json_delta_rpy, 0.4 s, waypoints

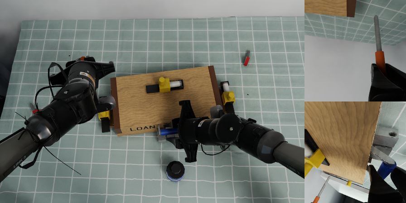R 236 -26 74, 23 54 -81, -93 -12 -34, 27. L 382 184 178, 75 14 -65, -20 98 -2, 14. Camera 3 0 849, 38 3 -93, 0 -100 -3

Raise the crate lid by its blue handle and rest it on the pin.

{"right": {"position": {"x": 0.8, "y": 0.3, "z": 0.5}, "rotation": {"roll": 0.0, "pitch": -0.2, "yaw": -0.2}, "grip": 0.00}, "left": {"position": {"x": 0.1, "y": 0.0, "z": 0.1}, "grip": 0.00}}
